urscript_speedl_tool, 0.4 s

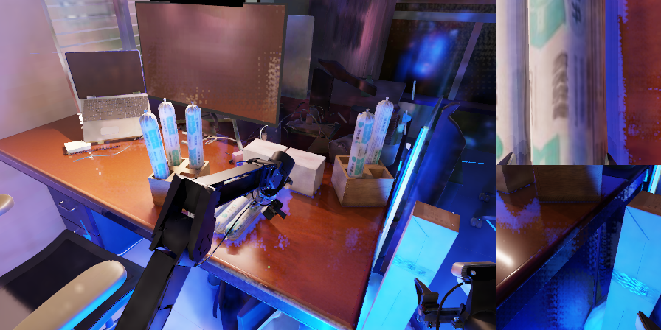R 381 503 360, -3 25 97, 100 1 2, 88. L 23 547 668, -15 79 60, 72 50 -48, 51. Camera 588, 0 53 85, 100 1 0

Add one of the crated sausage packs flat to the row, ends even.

speedl(in_tool([0.000, 0.000, 0.000, 0.00, 0.00, 0.00]), a=5) # right
rq_move(0) # right
speedl(in_tool([0.001, 0.001, 0.001, 0.00, 0.00, 0.00]), a=5) # left
rq_move(105) # left
